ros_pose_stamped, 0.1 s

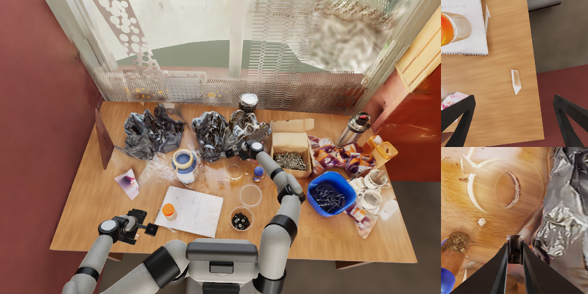R 575 -101 123, 11 10 -99, 94 32 13, 17. L 142 363 236, 0 0 -100, -98 21 0, 88. Camera -97 -5 1335, 51 2 -86, 3 -100 -1
right_pose: {position: {x: 0.5746, y: -0.1005, z: 0.1227}, orientation: {x: 0.579, y: 0.812, z: 0.072, w: 0.014}}
right_gripper: {position: 0.0166}
left_pose: {position: {x: 0.1416, y: 0.3631, z: 0.2358}, orientation: {x: 0.628, y: -0.778, z: 0.000, w: 0.002}}
left_gripper: {position: 0.0882}

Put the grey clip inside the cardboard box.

right_pose: {position: {x: 0.5878, y: -0.1342, z: 0.1313}, orientation: {x: 0.594, y: 0.800, z: 0.077, w: 0.041}}
right_gripper: {position: 0.0016}
left_pose: {position: {x: 0.1414, y: 0.3630, z: 0.2355}, orientation: {x: 0.628, y: -0.778, z: 0.000, w: 0.002}}
left_gripper: {position: 0.0900}
